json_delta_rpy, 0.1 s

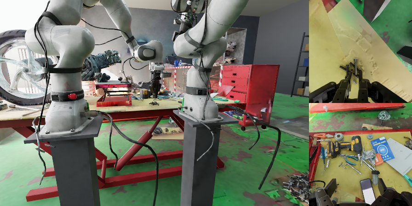R 349 -352 384, 46 1 -89, -1 -100 -2, 90. L 284 -146 55, 2 2 -100, -73 68 0, 17. Camera -685 87 233, 95 -22 -22, -23 -97 0

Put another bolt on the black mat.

{"left": {"position": {"x": -0.3, "y": 0.2, "z": 0.3}, "grip": 0.20}}
